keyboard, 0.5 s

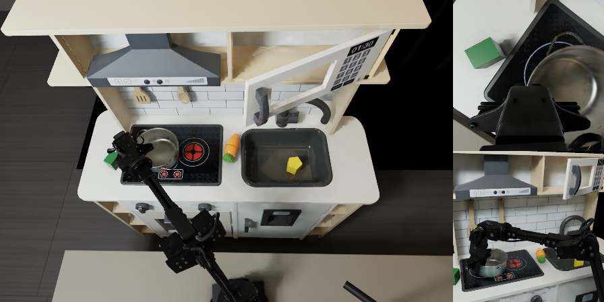R -261 695 339, -14 96 23, 83 -1 56, 8. Camera 736, -3 89 46, 100 4 0

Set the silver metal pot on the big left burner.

> a12 r25 w9 l1 x8
